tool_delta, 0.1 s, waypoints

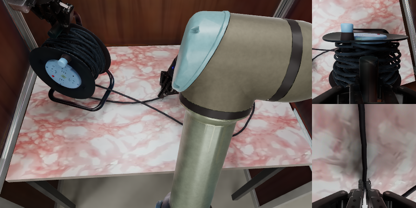R 50 753 572, -43 88 -21, 44 0 -90, 6. L -268 431 573, 6 98 18, -96 0 28, 30. Camera 779, 3 82 57, 100 -3 0

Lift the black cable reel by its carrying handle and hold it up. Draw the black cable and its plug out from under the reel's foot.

R495500491500500500494 L495500482499498500470
